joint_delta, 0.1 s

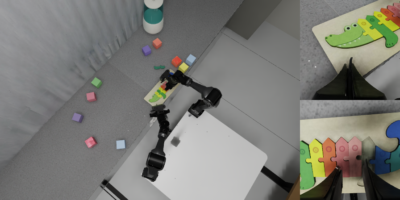R joints -2 80 -54 2 58 6, 267 -300 34, 22 0 -98, -8 -100 -2, 29. L joints -69 104 -60 77 26 -99, 237 -109 17, 63 -45 -63, -61 -79 -5, 0. Camera 80 183 1365, 17 -22 -96, -79 -61 0

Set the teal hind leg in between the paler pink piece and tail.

R473518458514529576499 L499502497484505513500
